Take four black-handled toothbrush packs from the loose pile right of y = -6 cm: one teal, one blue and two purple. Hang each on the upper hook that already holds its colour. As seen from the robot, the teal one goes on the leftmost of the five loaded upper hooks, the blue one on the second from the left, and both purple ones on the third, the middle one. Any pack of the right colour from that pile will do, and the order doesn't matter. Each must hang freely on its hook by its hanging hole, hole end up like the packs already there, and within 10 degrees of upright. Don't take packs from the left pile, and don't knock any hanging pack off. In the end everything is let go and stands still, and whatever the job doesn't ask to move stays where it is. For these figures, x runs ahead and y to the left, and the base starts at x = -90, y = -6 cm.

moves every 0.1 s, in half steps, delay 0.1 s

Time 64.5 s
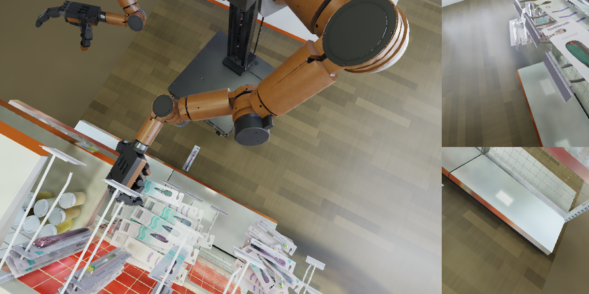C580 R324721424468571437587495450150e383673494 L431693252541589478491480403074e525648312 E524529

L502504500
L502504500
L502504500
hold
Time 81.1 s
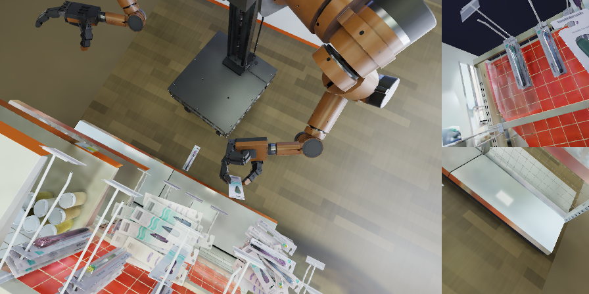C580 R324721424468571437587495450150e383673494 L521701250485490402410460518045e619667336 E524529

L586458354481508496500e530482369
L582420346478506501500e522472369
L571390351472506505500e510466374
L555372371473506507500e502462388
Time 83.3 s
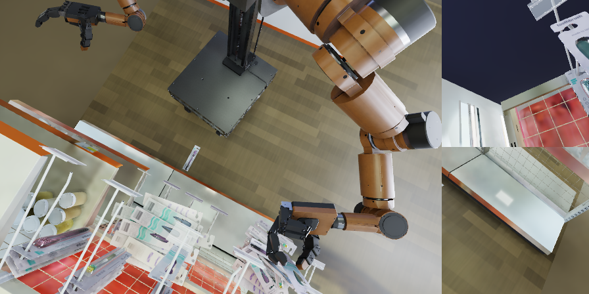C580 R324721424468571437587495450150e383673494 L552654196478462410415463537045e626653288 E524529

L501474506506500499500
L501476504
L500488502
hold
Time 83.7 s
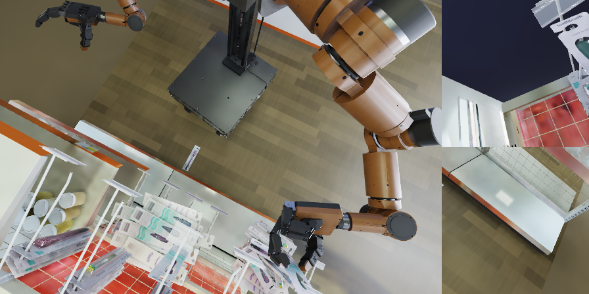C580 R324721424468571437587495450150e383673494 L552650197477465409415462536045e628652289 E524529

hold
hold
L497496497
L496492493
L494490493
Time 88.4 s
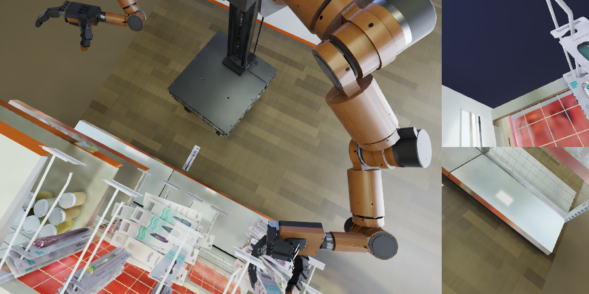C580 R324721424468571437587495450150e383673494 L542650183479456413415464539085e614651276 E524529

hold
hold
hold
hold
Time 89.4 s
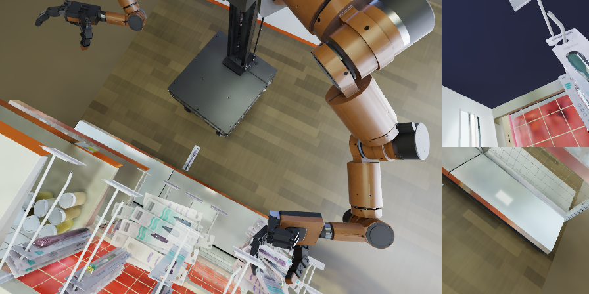C580 R324721425467571437586495450150e383673495 L545655191478456413416464540085e618654282 E524529

L506504507
hold
hold
hold
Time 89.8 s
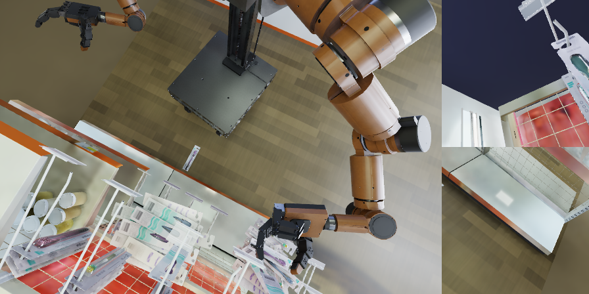C580 R324721424468571437587495450150e383673494 L548656194479456413415464539085e621656287 E524529

L478508503503504497500e495498495
L418526518510512491500e482500486
L352542542519520483500e470500476
L313546570520524479500e461496468
L302540593515526476500e456492463
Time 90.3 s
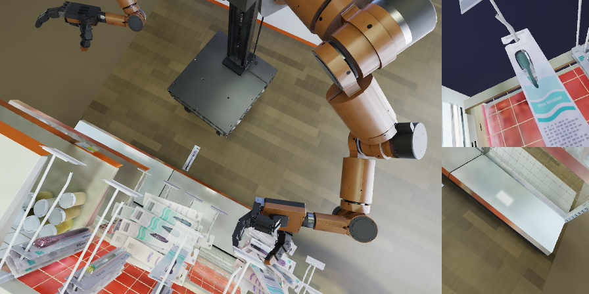C580 R324721424468571437587495451150e382673494 L525664201466469411416468544084e616656283 E524529

L313530611512526474500e454488462
L347512609505522480500e461486466
L387502595501516487500e469486473
L439498560500510492500e484490483
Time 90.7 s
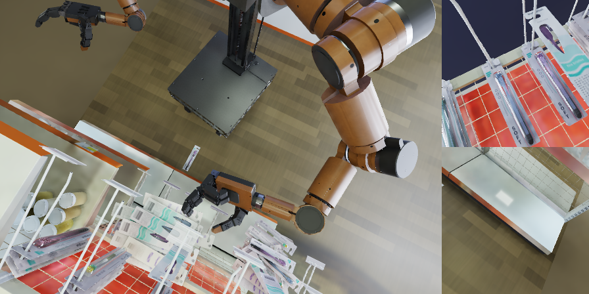C580 R324721424468571437587495450150e383673494 L488670223447483417420478556085e607653276 E524529

L479498522e492494494
L495498503
hold
hold
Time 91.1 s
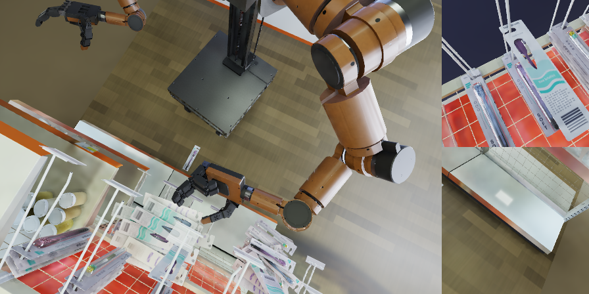C580 R324721425467571437586495450150e383673494 L482670228444485419421480558084e605652273 E524529

hold
L498500499502498501500e498500500
L488502495506494500500e493500498
L475504492512490499500e484498494
L464506488520486499500e477496489
L455510486527482500500e470494487
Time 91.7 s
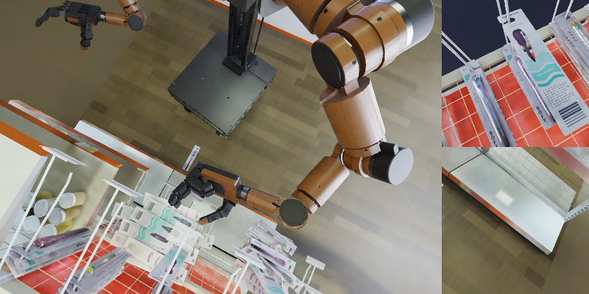C580 R324721425468571437587495450150e383673494 L479671227449491414418476551084e603652273 E524529

L447512486531478501500e465492484
L442514490535476500500e461488483
L440516492538474497500e456484480
L442518498540472496500e455478478
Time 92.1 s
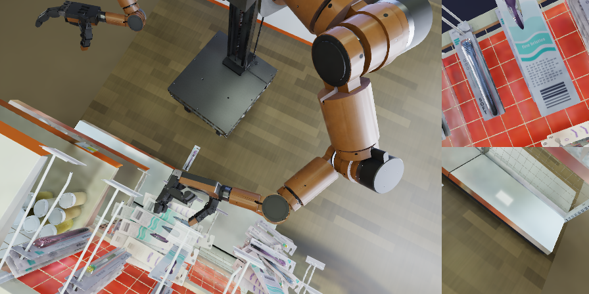C580 R324721424468571437587495450150e383673494 L468675224465515407410467528084e595650269 E524529

L447516503541470498500e457474477
L452516506541470498500e455470478
L456510505540470496500e455464476
L463510507538468497500e455460476
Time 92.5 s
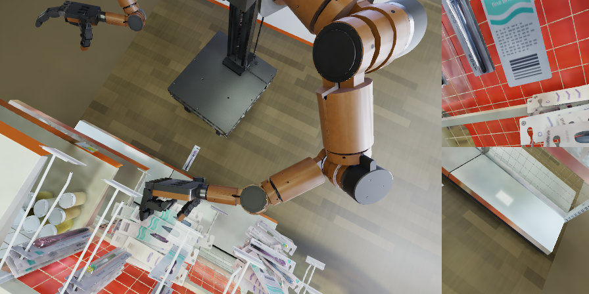C580 R324721424468571437587495450150e383673494 L457680224489547412406466494084e586644265 E524529

L468504506535466500500e459458477
L477502506535468500500e464456478
L484498500531468501500e466454479
L490492494525468502500e470452480
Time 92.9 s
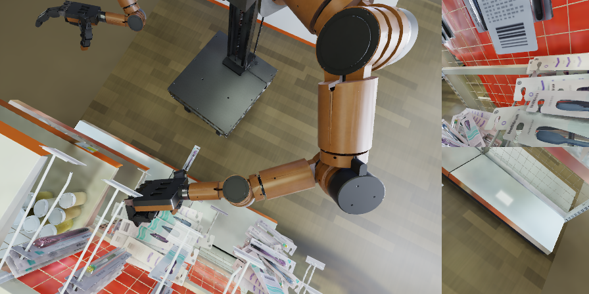C580 R324721424468571437587495450150e383673494 L452682225510570429412473461084e577635260 E524529

L496488491522470505500e475454483
L500488490520470505500e480458486
L502484481514474505500e482456486
L502482485512478507500e487462489
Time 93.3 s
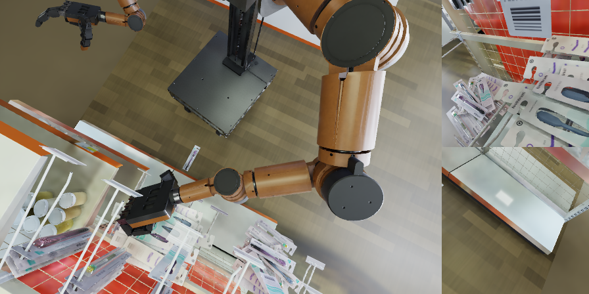C580 R324721424468571437587495450150e383673494 L451680223522582446425479437084e572626256 E524529

L504482484508482506500e492472492
L503486487505488503500e493480496
L501492494502494501500e495488497
Le498494499
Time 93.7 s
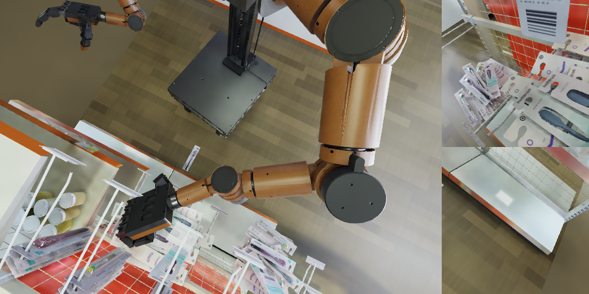C580 R324721424468571437587495450150e383673494 L452677220525585454434480428084e570620255 E524529

hold
hold
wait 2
L498506500506494501500e494500501
L489520505519484503500e474492502
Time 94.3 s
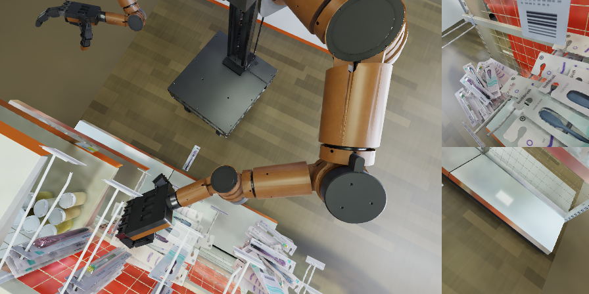C580 R324721424468571437587495450150e383673494 L452677220525586455435481427084e569619255 E524529

L480528509531476507500e454480505
L474520502531470509500e444470508
L471506493527466510500e438462509
L473490484518472508500e447464509
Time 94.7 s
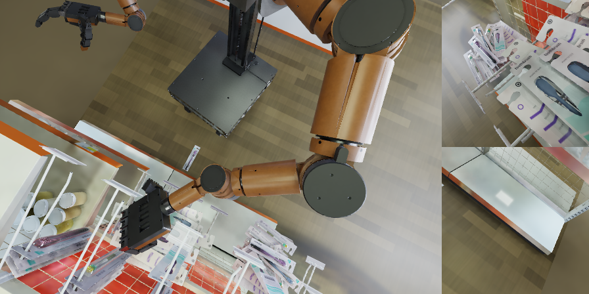C580 R324721424468571437587495450150e383673494 L448682220527595481453496412084e561616256 E524529

L483486488510482506500e465474507
L493490496503494503500e486488503
hold
hold
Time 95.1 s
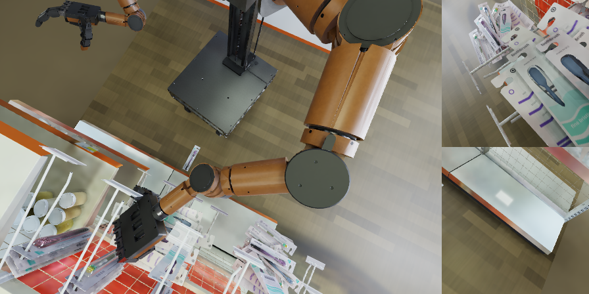C580 R324721424468571437587495450150e383673494 L444680218525596491463501407084e554611257 E524529

hold
hold
L499510496499492502490
L499518494498484507490
L500516498499488504500
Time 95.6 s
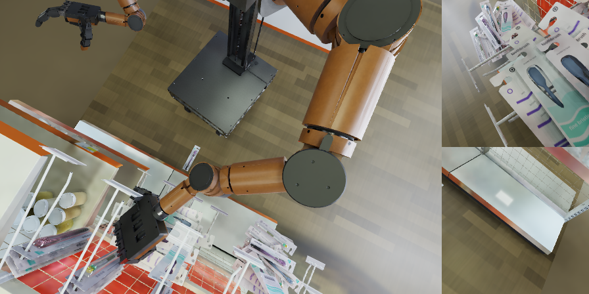C580 R324721424468571437587495450150e383673494 L444682217523597491467499406074e553613258 E524529

L500514498499490504500e499542513
L500514498498488507500e499550515
L502518500499488506500
L500510500500494502500
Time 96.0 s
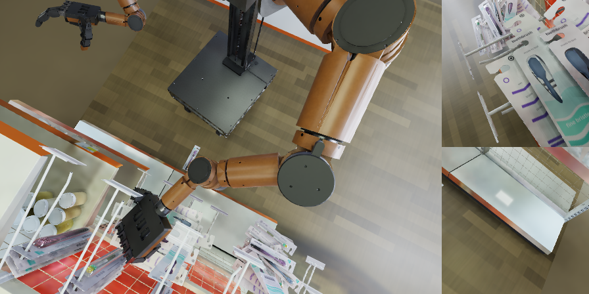C580 R324721424468571437587495450150e383673494 L444685217520598491476496403074e552621260 E524529

L500510500
L501510498e506526507
L501510498e506530509
L502512500
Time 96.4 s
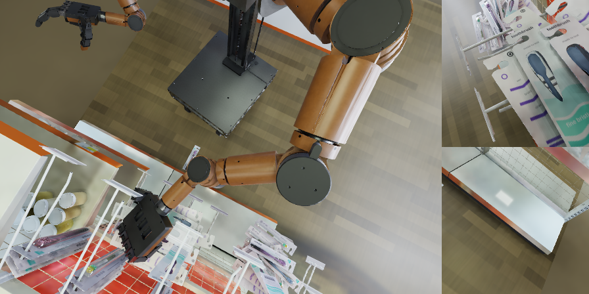C580 R324721424468571437587495450150e383673494 L444687216520598492477496403074e552624262 E524529

L502506500
L502506500
L500506500
L500506500
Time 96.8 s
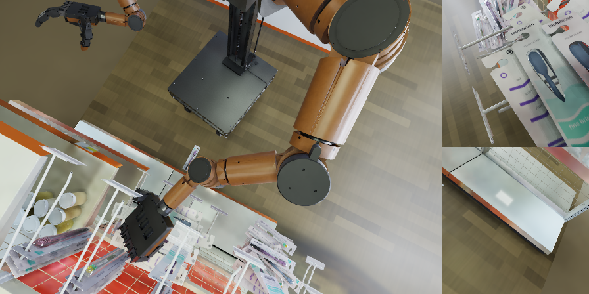C580 R324721424468571437587495450150e383673494 L445688216520598492477496403074e553626262 E524529

L502506500
L502506500e505514505
L500504500e503516505
L502506501
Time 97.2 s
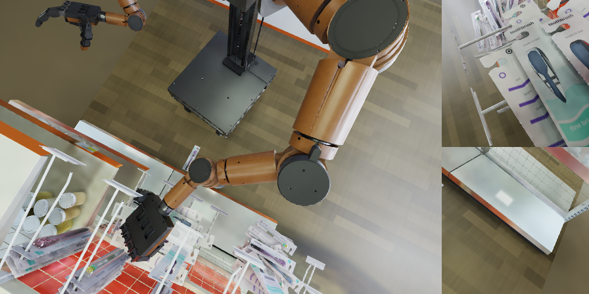C580 R324721424468571437587495450150e383673494 L445690216520598492477496403074e553628263 E524529

hold
L500504500
L500504498
L502504500
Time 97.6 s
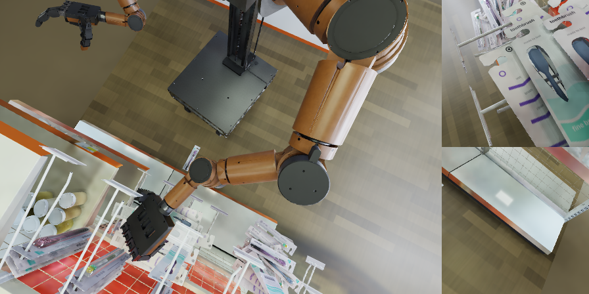C580 R324721424468571437587495450150e383673494 L445691216520598492477496403074e553629263 E524529

hold
L500504500
L500504500
L502504500
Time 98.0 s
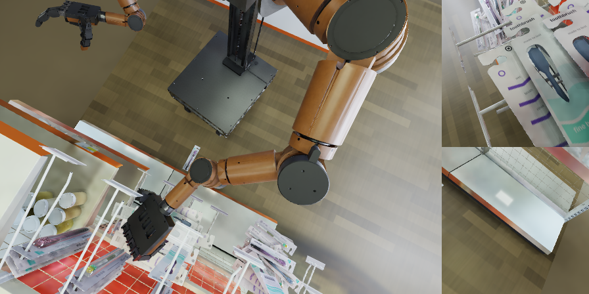C580 R324721424468571437587495450150e383673494 L445691216520598492477496403074e553630263 E524529

L500502500500500500491
L500500498500500500491e501512506
L500500498500500500492e503512505
L500502500500498502492
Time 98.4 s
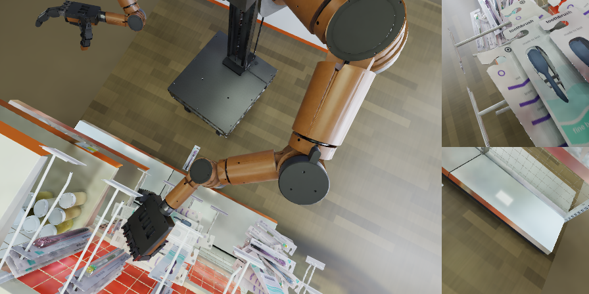C580 R324721424468571437587495450150e383673494 L445692216520598492477496403062e553631264 E524529

L500500500500500500487
L500500500500500500489
hold
hold
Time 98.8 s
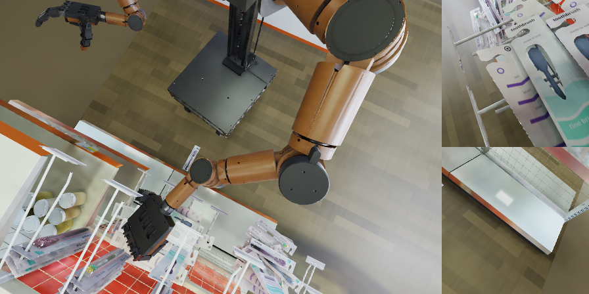C580 R324721424468571437587495450150e383673494 L445692216519598492478496403044e553631264 E524529

hold
hold
hold
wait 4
L500492500
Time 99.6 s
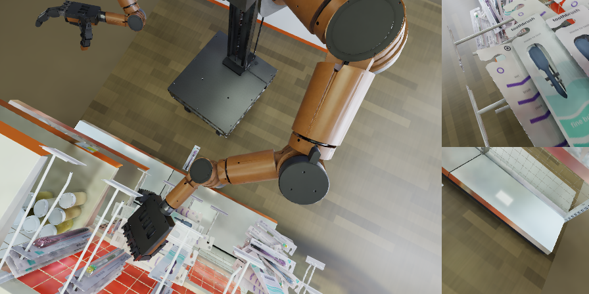C580 R324721424468571437587495450150e383673494 L445692216519598492478496403045e554632264 E524529

L500486500
L501478504
L504474507
L504474507
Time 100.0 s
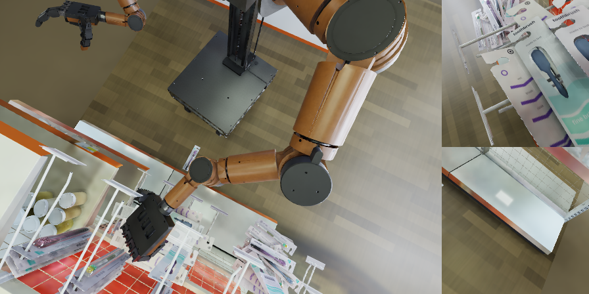C580 R324721424468571437587495450150e383673494 L446689216519598492478496403045e554630263 E524529

L504474507
L503482503
L503482503
L504476507
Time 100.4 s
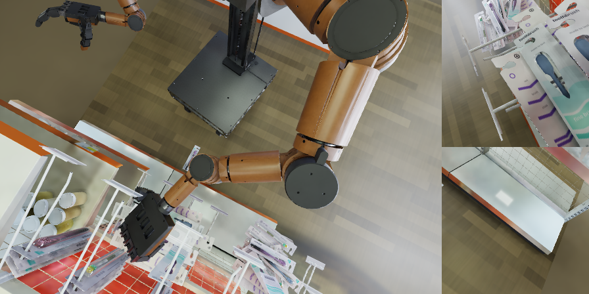C580 R324721424468571437587495450150e383673494 L446684218519598492478496403045e555628262 E524529

L501484506
L500494502e502508501
Le503510503
hold
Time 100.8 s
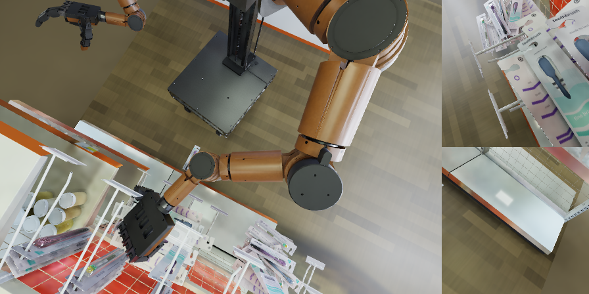C580 R324721425468571437587495450150e383673494 L447681218519598492478496403045e556627261 E524529

hold
hold
hold
hold
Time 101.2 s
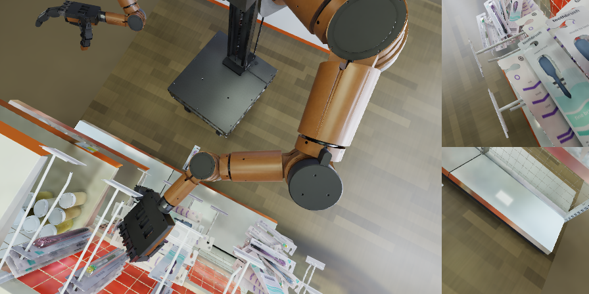C580 R324721425468571437587495450150e383673494 L447681218519598492478496403045e556627261 E524529

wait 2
L498500500500502498500e502502500
L497502505497508497500e506506501
L498504509495514497500e515512501
L499504511492522494500e521518501
L499502511488526493500e525522502
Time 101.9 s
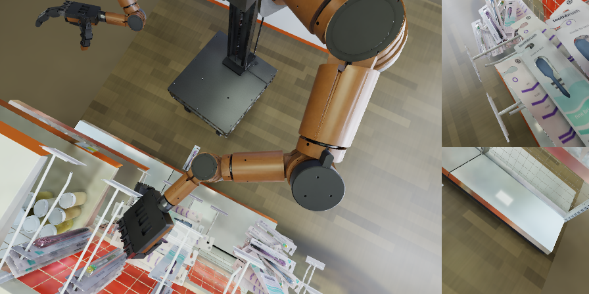C580 R324721425468571437587495450150e383673494 L446682220521597487469494405045e558629261 E524529

L499498511482530492500e531524501
L502492508477536491500e535526502
L503484505473538492500e542526502
L507476502465538492500e544526504
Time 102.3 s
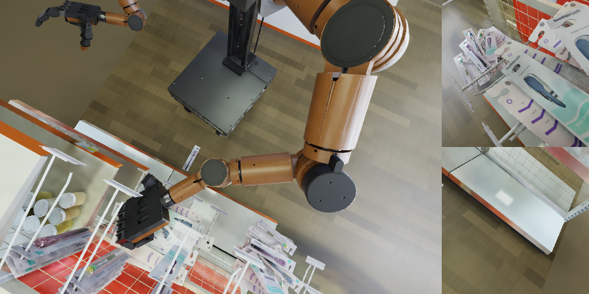C580 R324721425468571437587495450150e383673494 L445680222521592466445482418045e565635261 E524529

L511470501459540492500e546524503
L515462502455542493500e550522504
L517456502451542494500e550520504
L520456507447542495500e550518504
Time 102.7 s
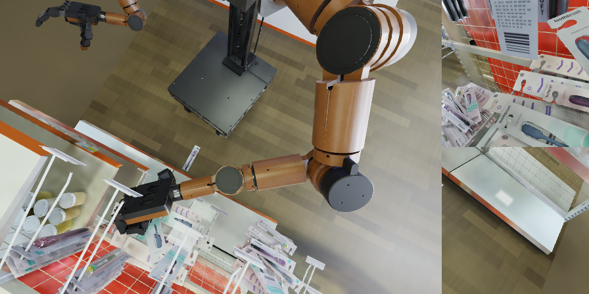C580 R324721425468571437586495450150e383673494 L447672224509574433422464449045e575639262 E524529

L525456508443540494500e548514504
L523460519447540493500e546508503
L524464523447538493500e542506502
L526468529449536494500e540504503
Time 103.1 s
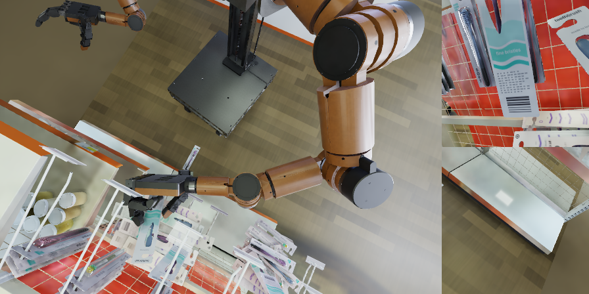C580 R324721425468571437586495450150e383673494 L452663227486539409410456495045e585642263 E524529

L524476531455532493500e535500502
L522486530463526493500e529498501
L518488524468522496500e523498501
L515492519477518498500e516498500
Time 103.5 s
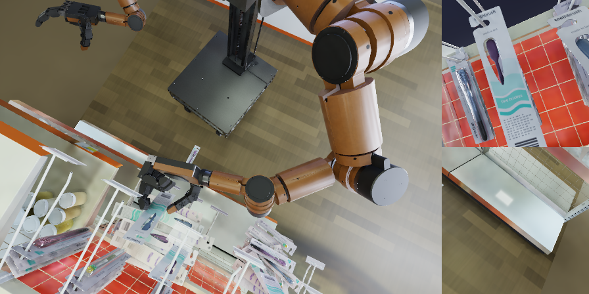C580 R324721425468571437587495450150e383673494 L457658234466510407411464529045e592642263 E524529

L509496512489510497500e508500500
L503498505e502500500
L500496500
hold
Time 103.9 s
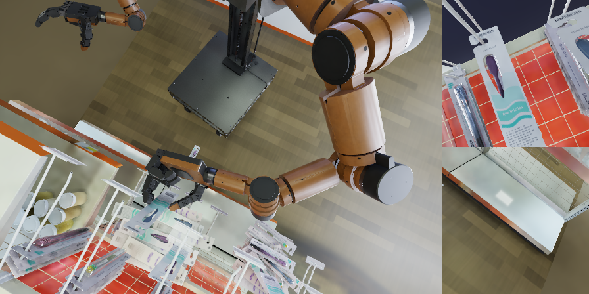C580 R324721424468571437587495450150e383673494 L458658236460504408412469537045e594642263 E524529

hold
hold
L503500497e503506505
L516508490497502503500e513514511
L536518479495502505500e528522520
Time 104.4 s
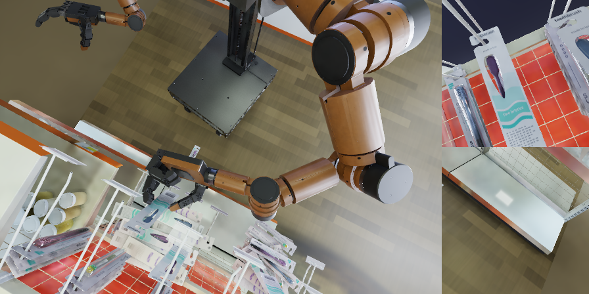C580 R324721425468571437587495450150e383673494 L459658236459502409413468538045e595643264 E524529

L557526472495502503500e540528529
L574526465491502506500e550532537
L591522459488502509500e559530545
L611516456486500510500e568526549
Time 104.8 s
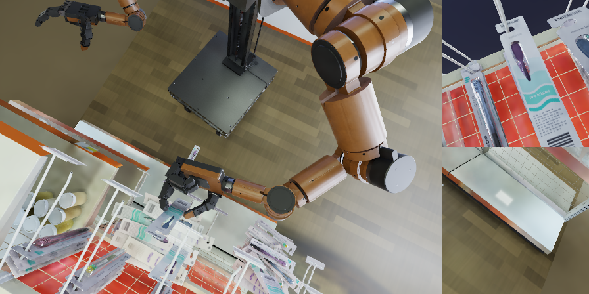C580 R324721425467571437586495450150e383673494 L472662229457493410416467543045e604649270 E524529

L623504457482498511500e572516550
L626494460478498510500e570508551
L620486470479498507500e563502546
L608478477481498507500e555496540
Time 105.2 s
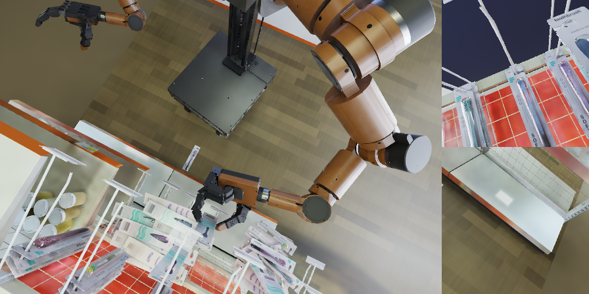C580 R324721425468571437586495450150e383673494 L498661221458476412419467548045e618652281 E524529

L583480486485498506500e543494531
L550488492490498502500e525494519
L517498496e510498506
hold
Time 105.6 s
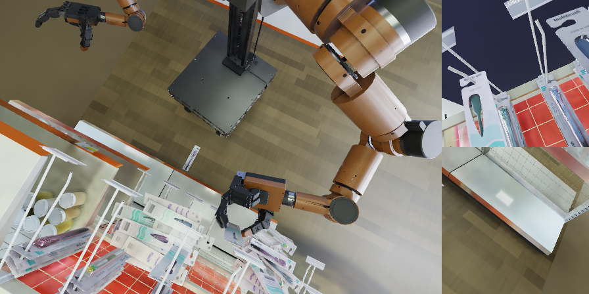C580 R324721424468571437587495450150e382673494 L514658218461466415419469550045e626651287 E524529

hold
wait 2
L504490493
L509482486502500501500
L509482486
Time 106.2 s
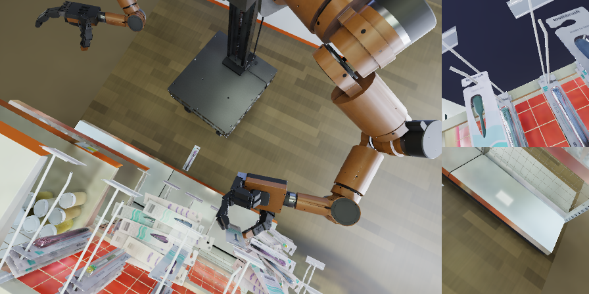C580 R324721424468571437587495450150e383673494 L514656217461466414419469550045e626651286 E524529

L509482486504500499500
L508480484
L507482486502502500500e488506493
L507480494504502499500e489508497
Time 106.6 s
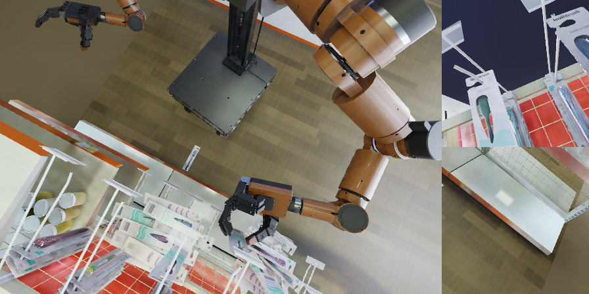C580 R324721424468571437587495450150e383673494 L516653214460469414419468549045e627649284 E524529

L505470497504498499500
L502476500504500499500
L502478501504500499500
L503474503505500497500
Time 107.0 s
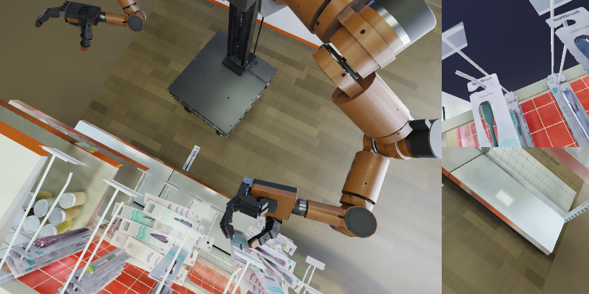C580 R324721424468571437587495450150e383673494 L517648213460472413419467548045e626649282 E524529

L501476504
L500486502e496502499
Le494506501
hold
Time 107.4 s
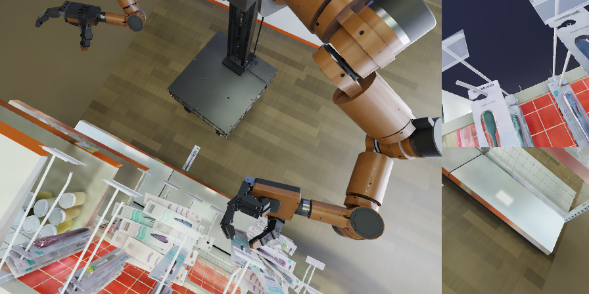C580 R324721424468571437587495450150e383673494 L517644214459474412418467548045e626648281 E524529

hold
hold
L495496497502500500500
L491492496
L490494494502500500500
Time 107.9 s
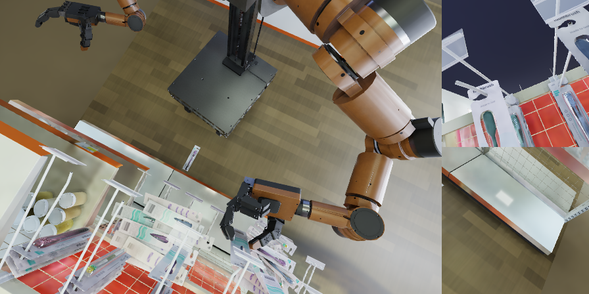C580 R324721424468571437587495450150e383673494 L517644214459475412418467547045e626648281 E524529

L492496494
L492498494
L492500494
L492502492
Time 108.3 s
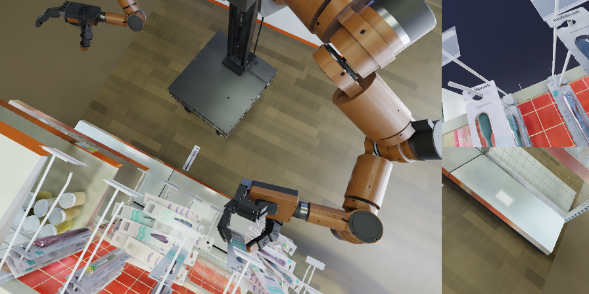C580 R324721424468571437587495450150e383673494 L515643212459476412418467547045e625647279 E524529

L491504490
L488506484498500500500
L486506483496500501500e478510493
L491502490e481512498
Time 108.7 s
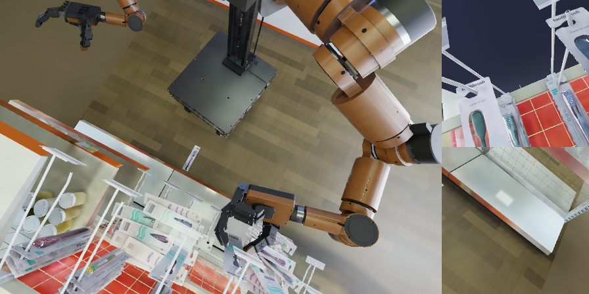C580 R324721424468571437587495450150e383673494 L513644209459475412418467547045e622647277 E524529

L491500490497498503500
L491504488495500503500
L491504488
L494502491498500500500
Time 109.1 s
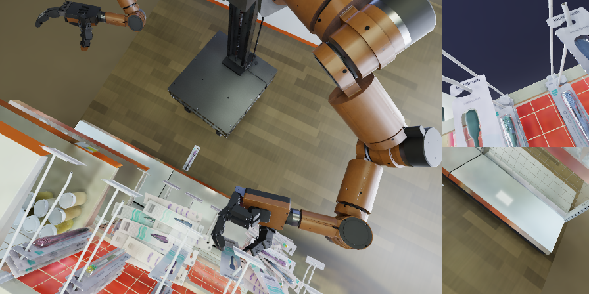C580 R324721424468571437587495450150e383673494 L511645207460472413419467548045e619648276 E524529

L494500491
L494500491499500502500
L496500491
L496502491498500500500
